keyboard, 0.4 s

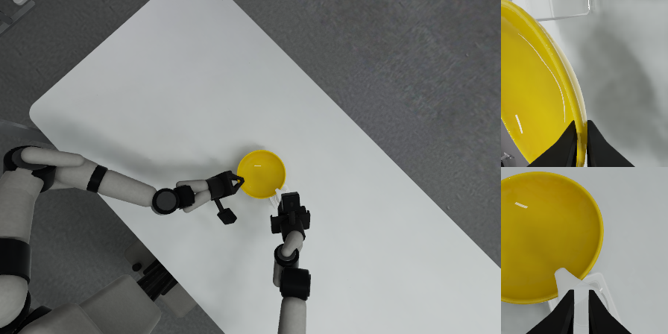R 94 818 -27, -9 70 71, 99 0 13, 9. L -34 879 26, 68 70 21, -67 71 -21, 6. Camera 960, 0 100 8, 100 0 0

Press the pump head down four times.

L> d1 s1 x6
